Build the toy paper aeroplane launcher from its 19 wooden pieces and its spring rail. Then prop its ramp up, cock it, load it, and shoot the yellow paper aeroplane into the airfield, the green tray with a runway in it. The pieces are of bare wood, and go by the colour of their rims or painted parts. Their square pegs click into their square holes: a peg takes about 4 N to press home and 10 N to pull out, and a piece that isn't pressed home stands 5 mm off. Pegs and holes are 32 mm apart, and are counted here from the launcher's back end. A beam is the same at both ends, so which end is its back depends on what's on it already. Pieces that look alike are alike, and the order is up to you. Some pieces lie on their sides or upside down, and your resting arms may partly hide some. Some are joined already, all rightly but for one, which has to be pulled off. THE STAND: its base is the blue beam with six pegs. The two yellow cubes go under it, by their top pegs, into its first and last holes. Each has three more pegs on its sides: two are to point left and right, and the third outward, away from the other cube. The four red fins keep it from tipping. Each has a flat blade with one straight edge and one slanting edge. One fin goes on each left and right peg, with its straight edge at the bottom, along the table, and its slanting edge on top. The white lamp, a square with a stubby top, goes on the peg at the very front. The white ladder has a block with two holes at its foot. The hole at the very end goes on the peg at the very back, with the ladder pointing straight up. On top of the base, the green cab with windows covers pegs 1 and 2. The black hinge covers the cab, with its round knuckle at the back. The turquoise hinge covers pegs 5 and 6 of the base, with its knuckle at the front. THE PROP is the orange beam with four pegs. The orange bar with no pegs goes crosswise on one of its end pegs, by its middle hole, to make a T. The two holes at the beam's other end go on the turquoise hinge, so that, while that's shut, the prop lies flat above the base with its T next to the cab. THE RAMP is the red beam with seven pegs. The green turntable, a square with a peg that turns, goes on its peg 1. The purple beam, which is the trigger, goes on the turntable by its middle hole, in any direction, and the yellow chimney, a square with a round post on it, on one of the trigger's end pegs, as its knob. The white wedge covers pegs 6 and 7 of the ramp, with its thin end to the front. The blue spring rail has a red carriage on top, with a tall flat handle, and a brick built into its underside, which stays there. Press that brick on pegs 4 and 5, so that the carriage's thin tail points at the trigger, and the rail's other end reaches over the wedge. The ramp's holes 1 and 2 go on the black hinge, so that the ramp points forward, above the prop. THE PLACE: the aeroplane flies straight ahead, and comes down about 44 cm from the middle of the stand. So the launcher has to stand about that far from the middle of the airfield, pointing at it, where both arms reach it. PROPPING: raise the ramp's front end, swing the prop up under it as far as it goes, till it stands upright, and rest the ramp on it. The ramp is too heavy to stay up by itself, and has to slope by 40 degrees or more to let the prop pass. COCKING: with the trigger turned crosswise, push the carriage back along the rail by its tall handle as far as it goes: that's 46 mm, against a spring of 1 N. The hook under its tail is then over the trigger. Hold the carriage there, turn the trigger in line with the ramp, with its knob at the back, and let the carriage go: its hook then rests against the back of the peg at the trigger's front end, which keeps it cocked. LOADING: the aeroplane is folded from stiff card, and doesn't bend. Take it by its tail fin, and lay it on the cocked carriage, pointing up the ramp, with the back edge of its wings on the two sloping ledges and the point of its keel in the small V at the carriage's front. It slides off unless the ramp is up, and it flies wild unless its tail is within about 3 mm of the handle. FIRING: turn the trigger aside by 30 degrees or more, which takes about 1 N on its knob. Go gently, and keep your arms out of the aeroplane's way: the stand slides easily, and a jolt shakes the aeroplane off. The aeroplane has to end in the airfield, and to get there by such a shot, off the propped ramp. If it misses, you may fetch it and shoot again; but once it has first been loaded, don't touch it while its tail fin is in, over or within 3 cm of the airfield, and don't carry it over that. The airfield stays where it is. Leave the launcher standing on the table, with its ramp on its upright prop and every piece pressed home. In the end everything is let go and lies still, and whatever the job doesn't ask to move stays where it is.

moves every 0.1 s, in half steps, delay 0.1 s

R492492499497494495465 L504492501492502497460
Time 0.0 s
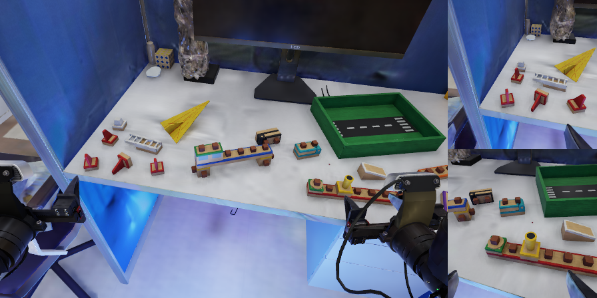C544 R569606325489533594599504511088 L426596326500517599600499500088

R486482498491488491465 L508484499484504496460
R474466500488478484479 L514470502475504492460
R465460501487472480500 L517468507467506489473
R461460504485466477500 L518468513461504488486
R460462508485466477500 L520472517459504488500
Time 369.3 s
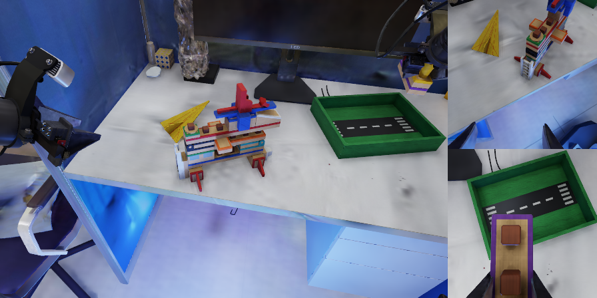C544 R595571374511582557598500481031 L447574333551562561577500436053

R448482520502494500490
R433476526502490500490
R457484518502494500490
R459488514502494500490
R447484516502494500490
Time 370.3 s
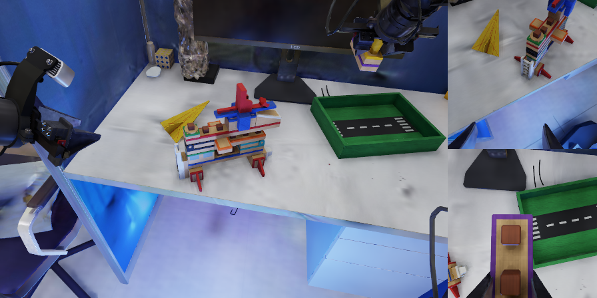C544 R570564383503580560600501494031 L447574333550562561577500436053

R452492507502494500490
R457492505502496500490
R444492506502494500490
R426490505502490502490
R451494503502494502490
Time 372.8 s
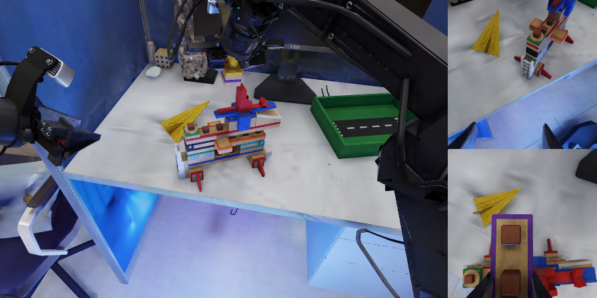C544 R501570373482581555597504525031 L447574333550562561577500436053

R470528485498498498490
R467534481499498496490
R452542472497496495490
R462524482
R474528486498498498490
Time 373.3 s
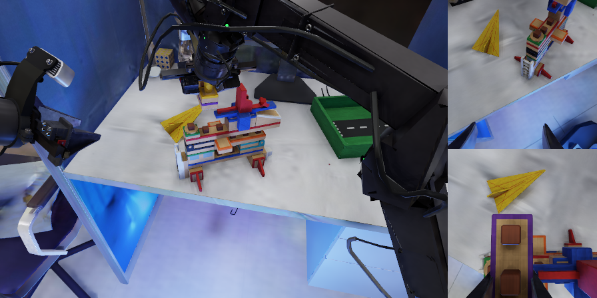C544 R490579366482584551596503529031 L447574333550562561577500436053

R478530486498500498490
R478530486498500498490
R476524486500498498490
R483518491
R492518499
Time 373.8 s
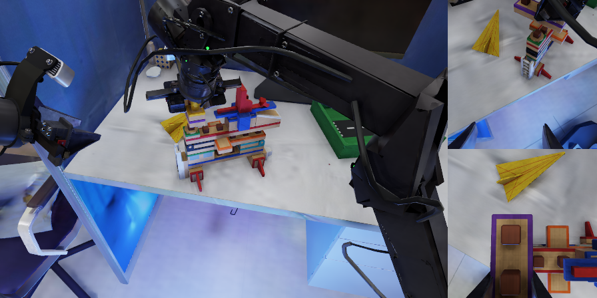C544 R485586362483586548595502531031 L447574333550562561577500436053

R497516504
R499510504
R499504506
R501502504
R499504504
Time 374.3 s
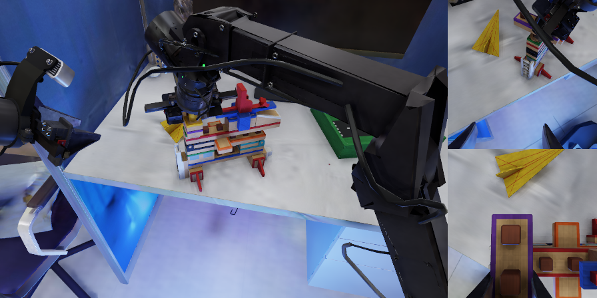C544 R484592361484587547595501531031 L447574333550562561577500436053

R499500504
R499494504
R502492502
R502492502
R502492502
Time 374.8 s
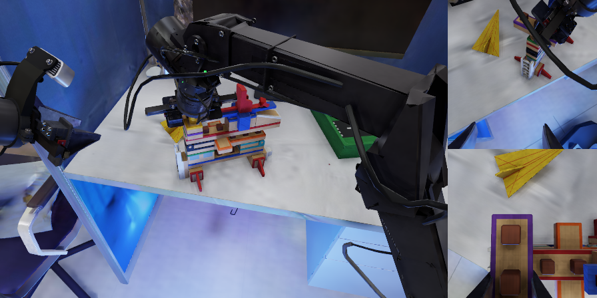C544 R484593362484586548595501531031 L447574333550562561577500436053

R502492502
R500494502
hold
hold
hold
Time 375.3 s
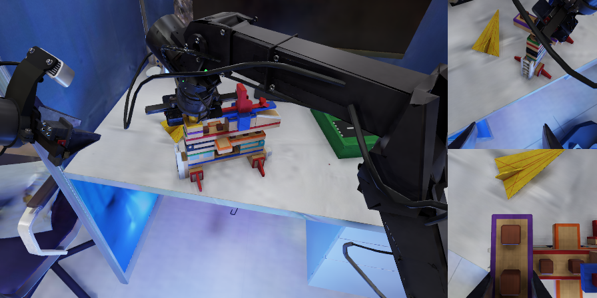C544 R484593362484586549595501530031 L447574333550562561577500436053

R502502500498500500490
R504504499
R502504498
R502506498
R502506498498500498490
R500508500
R500510500
R502514498496500497490
R500514498
R502514498
R502512498
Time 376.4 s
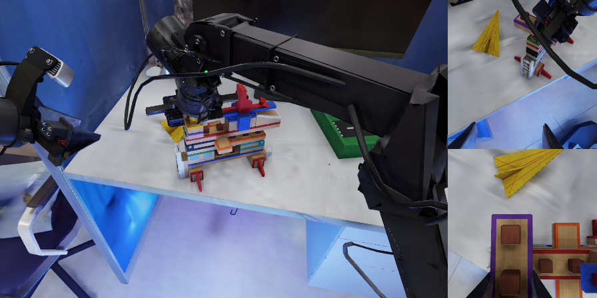C544 R484593362484586548595501530031 L447574333550562561577500436053

R500512498
R500510500
R502510498
R502508498
R500504498
hold
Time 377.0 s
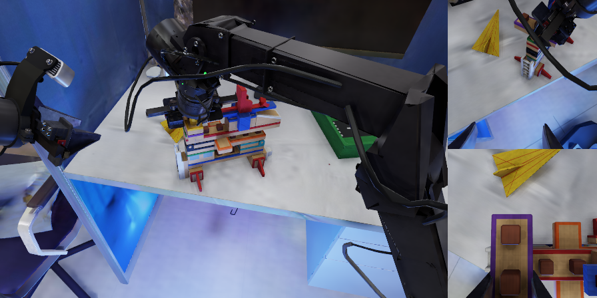C544 R484594362485586548595500530031 L447574333550562561577500436053

hold
R502510498
R503516496498500498490
R502516498
R503520494496500497490
R503516494
R505516495495500495490
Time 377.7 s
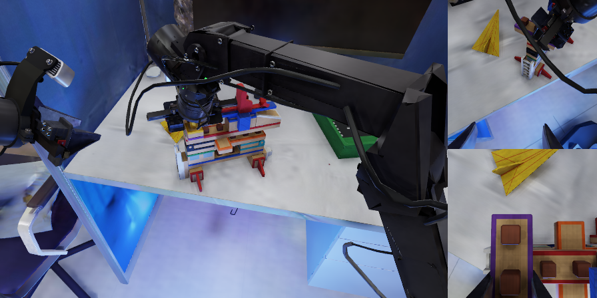C544 R484596362485587548595500530031 L447574333550562561577500436053

R505522491493498495490
R507522491493498495490
R507522493495498495490
R507522493495500493490
R507522493495500493490
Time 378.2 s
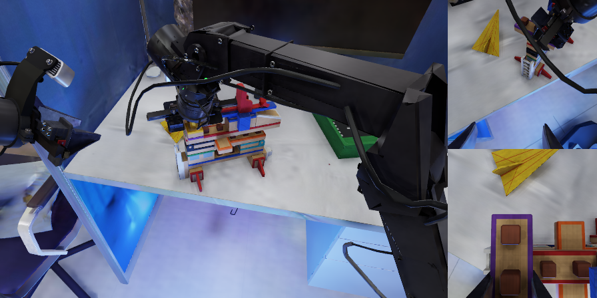C544 R484596362485586548595500530031 L447574333550562561577500436053

R507522491493498495490
R505522491493498495490
R507520493495500495490
R507520493495500493490
R507520493495500493490
R507520493493500495490
R507520493495500495490
R507518493495500495490
R507518493495500495490
R507518493495500493490
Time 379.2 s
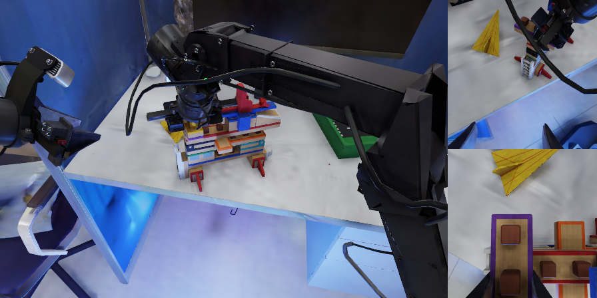C544 R484596362485586548595500530031 L447574333550562561577500436053

R507518493495498493490
R507518493495500495490
R505508497498500498490
R502494502502500500490
R502496502502500500523
R500498500500500500523
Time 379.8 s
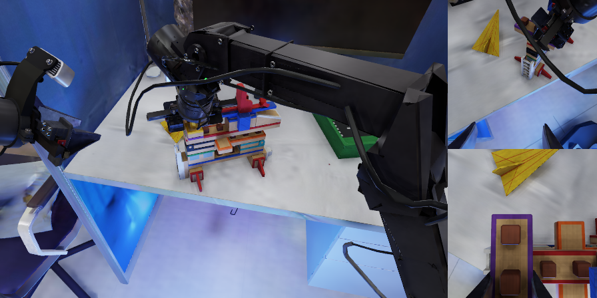C544 R484596362485586548595500530032 L447574333550562561577500436053

R500498502500500500519
R497490506
R495490505
R495488505
R497490506
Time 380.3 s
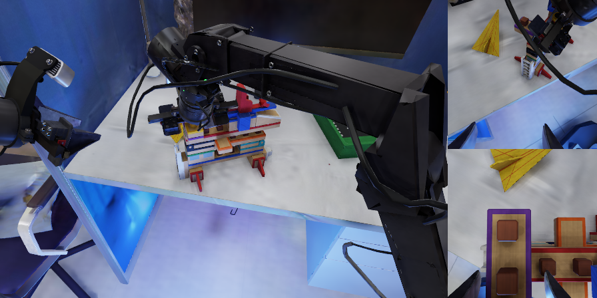C544 R485598361486587546595500530053 L447574333550562561577500436053

R501466496
R502442486
R499424496513500510500
R494418511524498516500
R493438517522500516500
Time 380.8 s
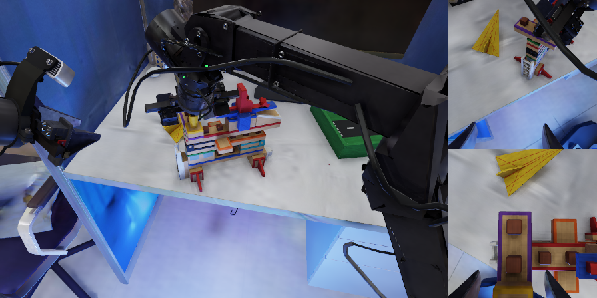C544 R484589360482585550595502531053 L447574333550562561577500436053

R490442525526500516500
R489436531531500521500
R490416537540500526500
R494406536542500529500
R499408530542502527494 L502496512494494501474
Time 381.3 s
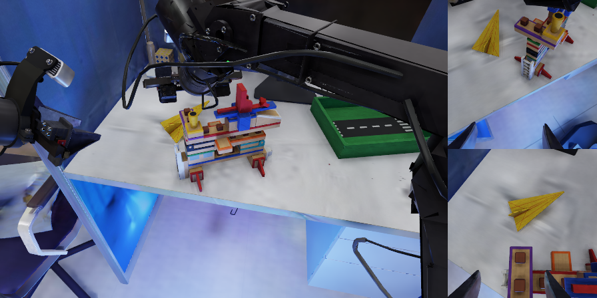C544 R483576366470569566594509532053 L447574333550562561577500436053

R504412527542502527494 L505490523488488502474
R511418520545504525500 L510486540479480503486
R518420515545504525500 L513486549475472504500
R532442501545506523500 L520486556475466506500
R546460491545508521500 L524486556476462508500
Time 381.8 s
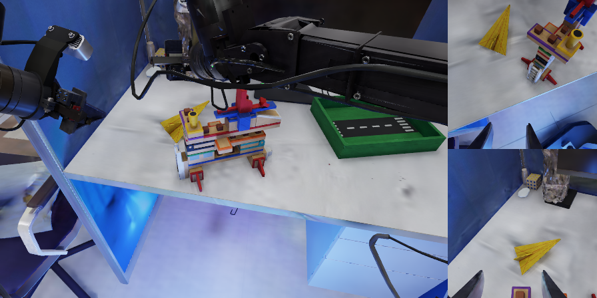C544 R486562370462540583593515535047 L450571342541570558584495447028

R547490481538508516500 L527490549483466507500
R546508477529506511500 L524494540487468508500
R545522473523504506500 L525494536489470508500
R529506482517502505500 L512498524493480505500
R525510482516502504500 L517498521495480505500
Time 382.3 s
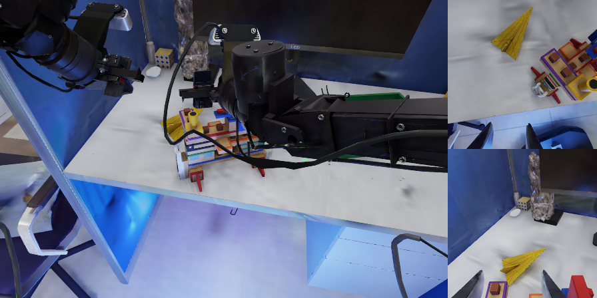C544 R497568364464521591593513534047 L458568353524578557594495467028

R532522475514504504500 L528494527497476508500
R539538472512504500500 L540494532499474508500
R525518480510502502500 L521498521499480506500
R521516479510502502500 L524496518501478506500
R526528474510502502500 L537494522503476507500
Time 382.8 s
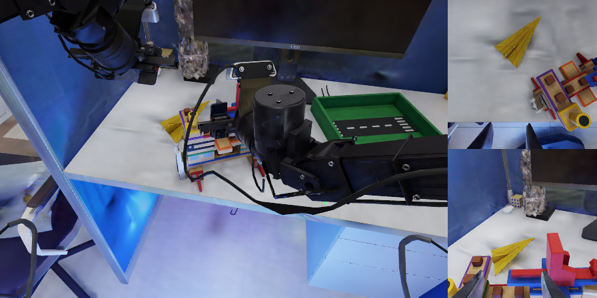C544 R504577358466516593594509533047 L465568360512580559598499482028

R531544468510504500500 L549496526505474509500
R519522479510502502500 L528500516503478507500
R511522481512502502500 L529498511507478507500
R505542479510502500500 L543494513511476506500
R506560477509502497500 L557496513513474508500
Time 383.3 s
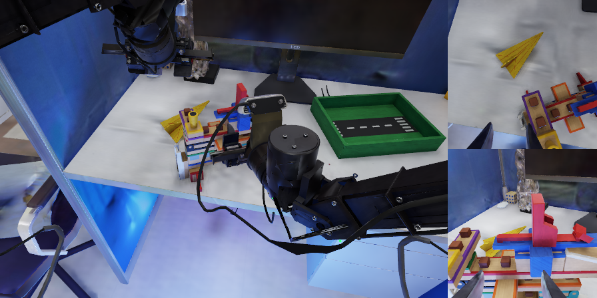C544 R509589353468513594595505532047 L477567365499577563600503497028

R504528486508502501500 L529500507509480505500
R491524493510502504500 L530500501511480506500
R476538496510502502500 L548494501517478505500
R473552494506500499500 L559500501519478505500
R479528505506502503500 L560504491522480503500
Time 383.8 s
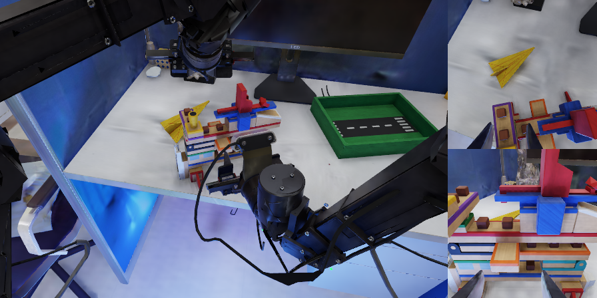C544 R507603350469512594595500531047 L491567367488570570599505512028

R485508516507502505500 L554500488524478502500
R487502518506502503500 L557498487524480502500
R494500511 L528498492516486504500
R497494504 L515504492514488504500
R500492500 L518506491516488502500
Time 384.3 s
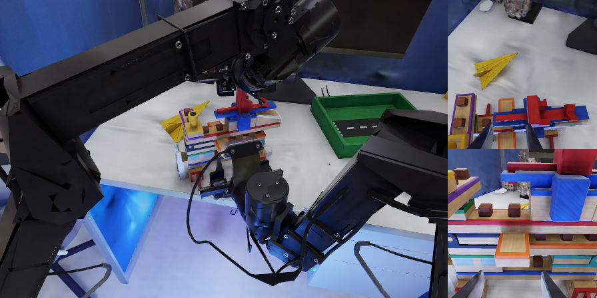C544 R504608352470510595595500530047 L506569364481560578597503522028

R498492500 L519510493516488502500
R498492500 L524508488514492502500
R498492500 L515502492512492502500
R498494500 L505498495510494504500
L498502500507494505500
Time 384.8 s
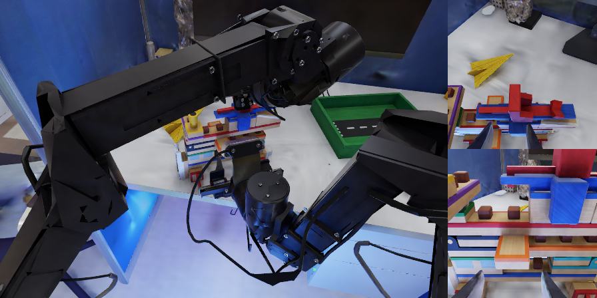C544 R504607352470509595595500530047 L512573362477554581596500528028

L497504506507496505500
L496506510506496503500
L496504510506496503500
L494504511506496503500
L495502507505498505500
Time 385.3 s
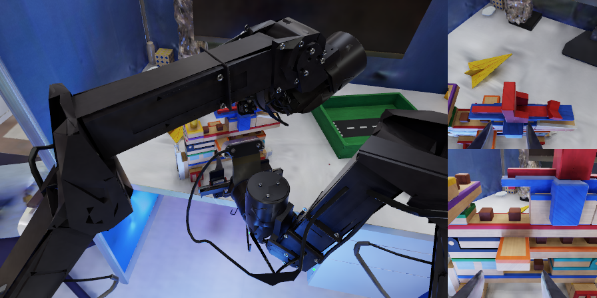C544 R504607352470509595595500530047 L513575363476552582596499530028

L493496505505498505500
L492490501505498505500
L490488500503498505500
L492488501503498505500
L492488501
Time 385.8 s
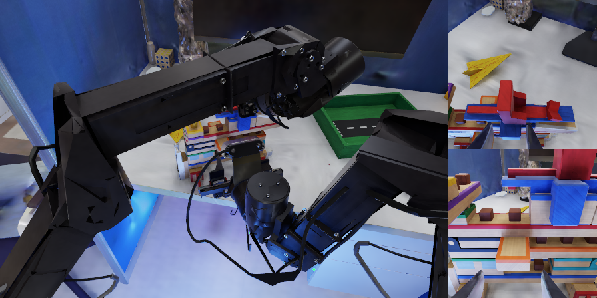C544 R504607352470509595595500530047 L513576364475552582595498530028

L492494499
L494498499
hold
L498496500
L498496500
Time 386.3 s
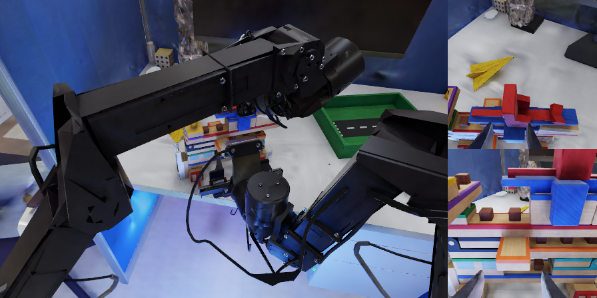C544 R504607352470509595595500530047 L512576364474550582595500531028

hold
hold
hold
hold
L496506510
L493512519
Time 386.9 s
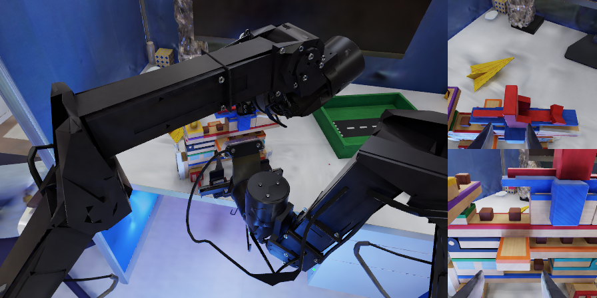C544 R504607352470509595595500530047 L512576364473550582595500530028

L498508516
L500506516
L500508514
L500510516
L500508512
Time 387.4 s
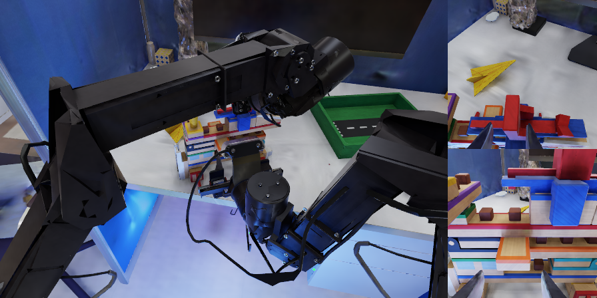C544 R504607352470509595595500530047 L510578367472549583595501531028

L502508510
L502510510
L502510514
L502508512
L505506507499502496472
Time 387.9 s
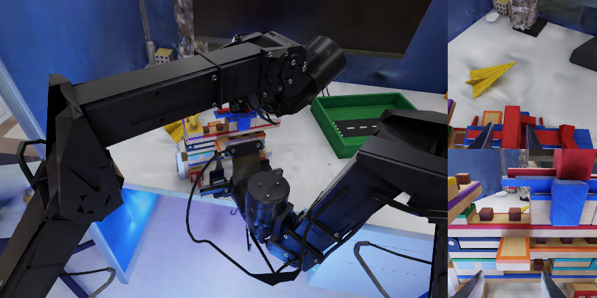C544 R504607352470509595595500530047 L509579370472549583595501531028

L506506503499502496472
L506504501499502496486
L504504501498502498489
L504504501498502500489
L504504501498502500489
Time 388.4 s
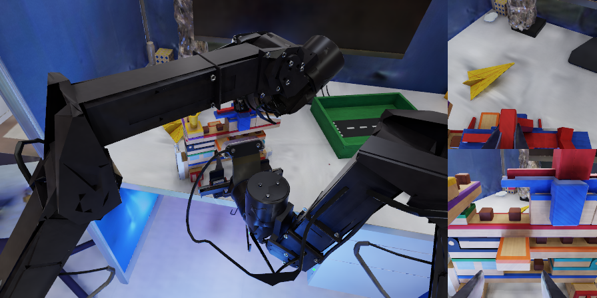C544 R504607352470509595595500530047 L509579371473549583595500531011

L502504500
L502504500
L502504500
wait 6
L494496497502500490490
L489488494503500482490
